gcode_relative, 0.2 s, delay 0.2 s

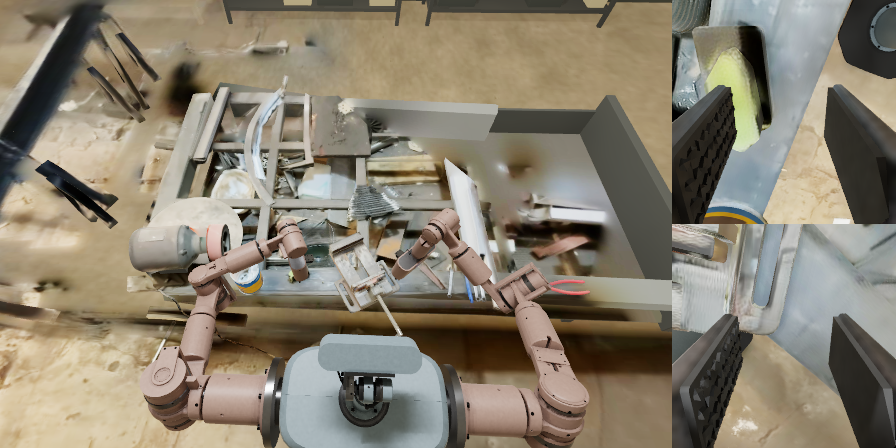R 481 -167 106, 9 11 -99, 67 -75 -2, 40. L 473 208 95, 1 -2 -100, -94 -35 0, 39. Camera -89 38 1318, 54 3 -84, 4 -100 -1

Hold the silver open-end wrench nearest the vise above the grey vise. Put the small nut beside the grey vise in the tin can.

T1 G91 G1 X-0.4 Y-52.5 Z-14.5 A-1.0 B1.9 C-15.1 S40.1
T2 G91 G1 X0.1 Y-19.4 Z-12.5 A0.1 B0.0 C-0.2 S39.7
